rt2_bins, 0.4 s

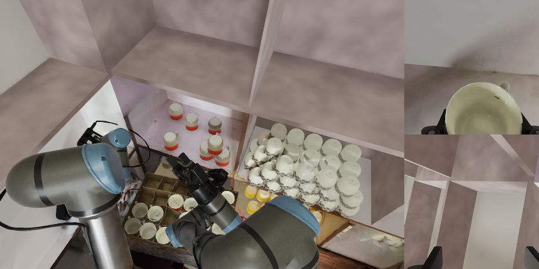R 462 189 359, 27 71 65, 25 60 -76, 87. L 522 663 56, -3 75 -66, 100 4 -1, 67. Camera 80 -20 1002, 59 19 -78, 30 -95 0

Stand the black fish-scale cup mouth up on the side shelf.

0 128 128 128 128 128 128 1 129 129 124 128 128 128 127
